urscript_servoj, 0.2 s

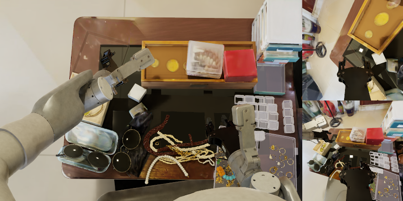R joints -42 3 -11 -123 7 31 -6, 312 -143 170, 75 14 -64, 5 -99 -16, 32. L joints -60 23 111 -64 -50 23 4, 529 90 67, 52 -25 -82, -83 -39 -41, 63. Camera 133 51 1272, 23 -3 -97, -14 -99 0
servoj([-0.7343, 0.0515, -0.1931, -2.1502, 0.1283, 0.5445, -0.1111]) # right
rq_move(137) # right
servoj([-1.0520, 0.4085, 1.9289, -1.1156, -0.8719, 0.3941, 0.0736]) # left
rq_move(24) # left

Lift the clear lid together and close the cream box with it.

servoj([-0.5197, -0.0478, -0.3094, -1.9979, 0.2449, 0.6487, -0.2690]) # right
rq_move(140) # right
servoj([-1.0388, 0.4833, 1.8455, -1.0771, -0.9979, 0.3412, -0.0233]) # left
rq_move(4) # left
